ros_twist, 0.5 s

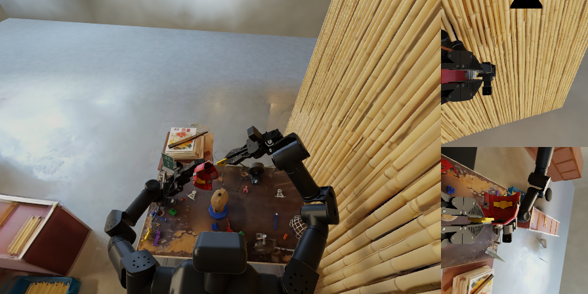R 504 -28 481, -3 78 -63, 99 10 8, 13. L 524 90 424, 17 -78 60, -14 59 80, 17. Camera -99 -3 1261, 66 1 -75, 5 -100 2

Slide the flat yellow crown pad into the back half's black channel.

right_twist: {linear: {x: -0.003, y: 0.025, z: 0.013}, angular: {x: 0.06, y: -0.01, z: 0.03}}
right_gripper: {position: 0.000}
left_twist: {linear: {x: 0.000, y: 0.000, z: 0.000}, angular: {x: 0.00, y: 0.00, z: 0.00}}
left_gripper: {position: 0.000}
